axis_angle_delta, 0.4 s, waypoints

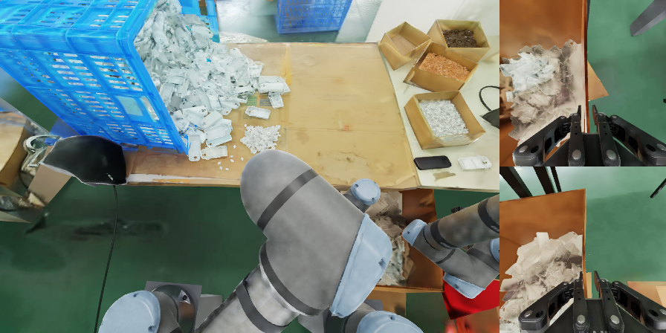R 344 -658 -179, 43 -9 -90, -20 -98 0, 27. L 349 -286 -187, 0 0 -100, 20 98 0, 26. Camera 74 2 754, 47 7 -88, 7 -100 -4

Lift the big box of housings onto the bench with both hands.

right position: -0.5 0.1 -0.5; rotation: 0.24 0.97 0.04 1.0; gripper: 2.6
left position: 0.3 -0.1 -0.4; rotation: 0.16 0.84 -0.52 0.3; gripper: 2.6
